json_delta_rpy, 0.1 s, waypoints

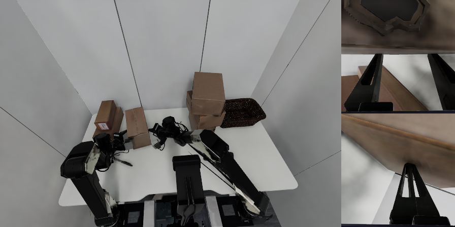R 416 153 72, 44 83 -35, 4 37 93, 0. L 390 282 69, 81 -45 -38, -47 -11 -88, 57. Camera -106 36 799, 66 -2 -75, -6 -100 -3

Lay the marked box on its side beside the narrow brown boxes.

{"right": {"position": {"x": -6.2, "y": -9.9, "z": 3.1}, "rotation": {"roll": 0.2, "pitch": 0.6, "yaw": -2.0}}, "left": {"position": {"x": -6.7, "y": 1.1, "z": 3.2}, "rotation": {"roll": -1.1, "pitch": 0.6, "yaw": -3.8}}}
